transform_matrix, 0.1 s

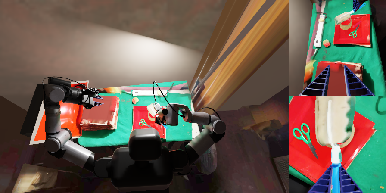R 307 -146 108, 30 19 -93, 49 -87 -2, 15. L 372 230 326, 16 -67 -72, -98 -3 -20, 30. Camera -83 -23 1159, 49 -2 -87, -6 -100 -1
right matrix: 0.817 0.490 0.305 0.307 0.452 -0.872 0.189 -0.146 0.358 -0.016 -0.933 0.108; gripper: 0.015
left matrix: -0.112 -0.980 0.162 0.372 -0.738 -0.027 -0.675 0.230 0.666 -0.195 -0.720 0.326; gripper: 0.030

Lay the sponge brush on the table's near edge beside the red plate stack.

right matrix: 0.728 0.627 0.278 0.297 0.581 -0.779 0.236 -0.117 0.365 -0.010 -0.931 0.122; gripper: 0.000
left matrix: -0.112 -0.980 0.163 0.372 -0.738 -0.028 -0.674 0.230 0.665 -0.195 -0.721 0.326; gripper: 0.031
